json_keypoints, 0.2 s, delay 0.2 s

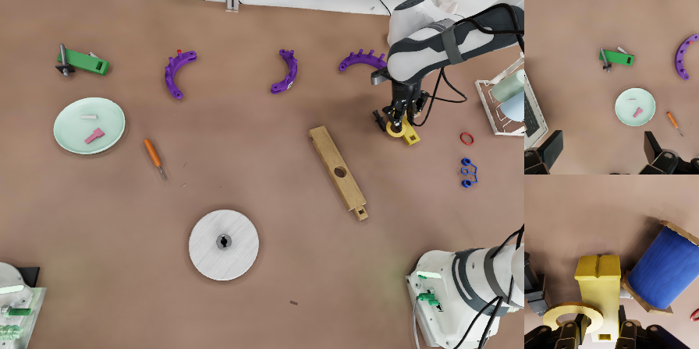R 458 -537 26, -35 -39 -85, 34 -90 28, 36. L 575 491 475, -7 1 -100, -8 -100 0, 88. Camera -3 7 706, 38 -11 -92, -4 -99 10
{"right": {"points": [499.9, -489.5, 127.8, 448.1, -511.6, 18.2, 467.0, -562.1, 33.8]}, "left": {"points": [583.4, 490.4, 595.1, 571.1, 437.2, 475.3, 579.4, 545.3, 475.5]}}

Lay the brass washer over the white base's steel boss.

{"right": {"points": [465.7, -439.0, 173.8, 429.1, -482.8, 67.8, 441.9, -497.8, 71.5]}}
